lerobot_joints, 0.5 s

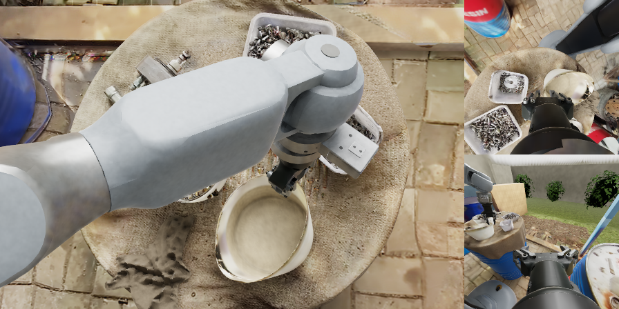R joints -143 47 111 122 54 -30 -48, 309 -457 214, 76 31 -57, 39 -92 2, 102. L joints 135 78 -77 -83 -42 19 70, 432 57 68, -18 12 -98, -79 57 22, 32. Camera 299 4 881, 22 17 -96, 3 -98 -17
{"right_j1.pos": -142.7, "right_j2.pos": 46.9, "right_j3.pos": 110.9, "right_j4.pos": 121.7, "right_j5.pos": 54.5, "right_j6.pos": -30.2, "right_j7.pos": -48.1, "right_grip.pos": 100, "left_j1.pos": 135.1, "left_j2.pos": 78.3, "left_j3.pos": -77.3, "left_j4.pos": -83.4, "left_j5.pos": -42.1, "left_j6.pos": 18.6, "left_j7.pos": 70.3, "left_grip.pos": 31}

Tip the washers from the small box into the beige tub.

{"right_j1.pos": -142.7, "right_j2.pos": 46.9, "right_j3.pos": 110.9, "right_j4.pos": 121.7, "right_j5.pos": 54.5, "right_j6.pos": -30.2, "right_j7.pos": -48.1, "right_grip.pos": 100, "left_j1.pos": 130.8, "left_j2.pos": 78.5, "left_j3.pos": -79.1, "left_j4.pos": -81.5, "left_j5.pos": -43.4, "left_j6.pos": 17.4, "left_j7.pos": 75.4, "left_grip.pos": 32}
